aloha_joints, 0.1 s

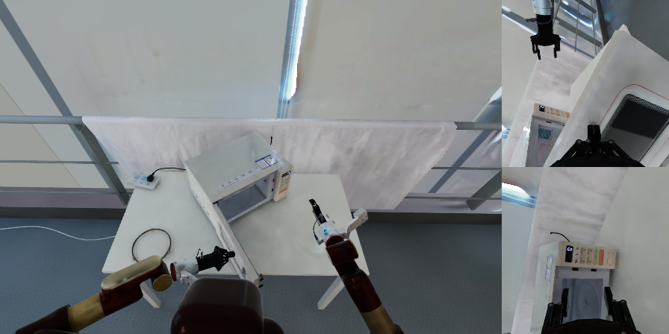R joints 5 54 3 -126 129 -6 -53, 528 -311 299, 91 9 -41, -35 -38 -86, 49. L joints -36 72 61 -130 2 -5 -10, 354 14 233, 41 -88 -26, -53 1 -85, 0. Camera -52 -39 1168, 68 -1 -74, 0 -100 2
[-0.625, 1.256, 1.060, -2.274, 0.039, -0.090, -0.171, 0.00, 0.082, 0.942, 0.054, -2.200, 2.255, -0.111, -0.929, 0.70]

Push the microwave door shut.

[-0.637, 1.183, 1.067, -2.271, 0.058, -0.006, -0.187, 0.00, 0.082, 0.942, 0.054, -2.200, 2.255, -0.111, -0.929, 0.70]
